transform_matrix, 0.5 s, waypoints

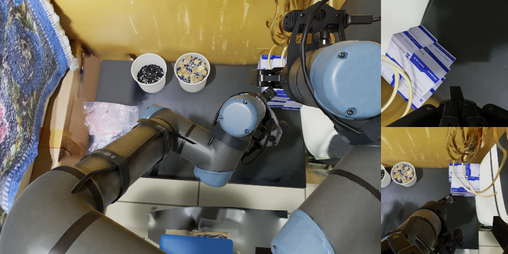R 371 -143 442, 46 0 -89, 4 -100 2, 88. L 444 -129 141, 45 -23 -86, -53 71 -47, 0. Camera 69 -3 1028, 32 5 -95, 8 -100 -3
right matrix: 0.889 0.045 0.456 0.371 0.049 -0.999 0.002 -0.143 0.455 0.021 -0.890 0.442; gripper: 0.088
left matrix: -0.722 -0.526 0.450 0.444 -0.663 0.711 -0.233 -0.129 -0.198 -0.466 -0.862 0.141; gripper: 0.000

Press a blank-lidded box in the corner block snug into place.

left matrix: -0.320 -0.833 0.452 0.509 -0.913 0.142 -0.383 -0.133 0.255 -0.535 -0.805 0.104
